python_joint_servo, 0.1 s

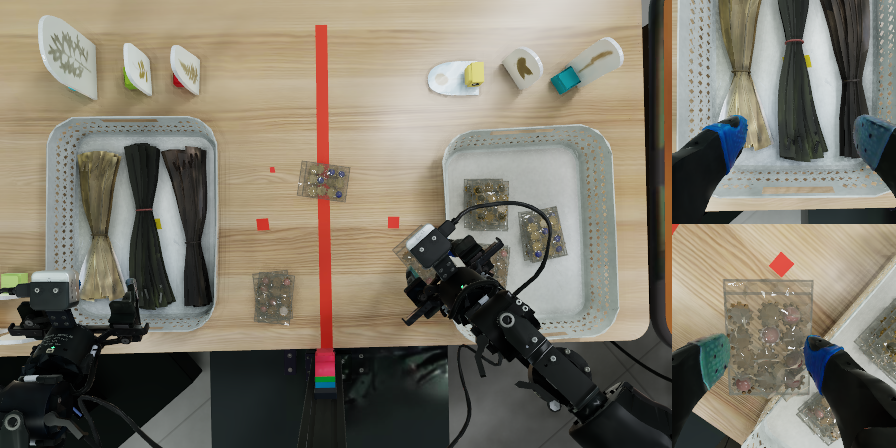R joints 22 60 -60 104 52 -3 -43, 246 -156 100, 31 26 -92, 63 -77 0, 47. L joints 37 -41 -24 114 -46 -2 50, 226 295 153, 57 -2 -82, -2 -100 1, 70. Camera 302 -13 855, 0 -1 -100, -3 -100 1
right.servo_j([0.384, 1.044, -1.045, 1.813, 0.909, -0.054, -0.747])
right.gripper.move(0.047)
left.servo_j([0.648, -0.710, -0.413, 1.991, -0.811, -0.033, 0.880])
left.gripper.move(0.070)

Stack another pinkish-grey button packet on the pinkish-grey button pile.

right.servo_j([0.310, 1.109, -1.009, 1.847, 0.981, -0.188, -0.693])
right.gripper.move(0.003)
